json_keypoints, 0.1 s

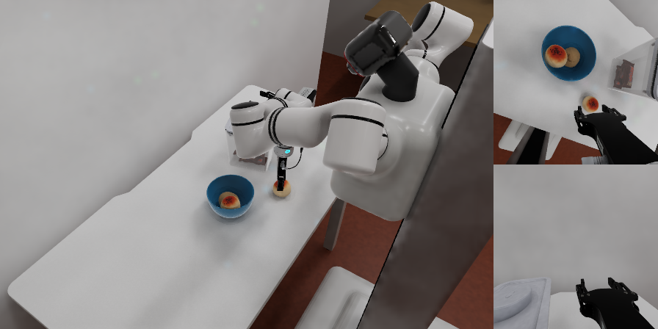R 505 -290 155, 100 -1 -3, -1 -100 6, 62. L 268 -49 93, 9 -15 -99, 51 -84 17, 61. Camera -136 744 1006, 40 -60 -70, -83 -56 0
{"right": {"points": [385.4, -288.0, 158.4, 505.9, -248.8, 152.3, 504.8, -330.6, 157.2]}, "left": {"points": [257.6, -31.3, 211.5, 288.7, -83.2, 100.2, 247.1, -14.7, 86.3]}}

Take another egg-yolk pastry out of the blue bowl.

{"left": {"points": [283.1, -0.8, 230.7, 299.7, -55.6, 117.6, 280.7, 23.4, 106.3]}}
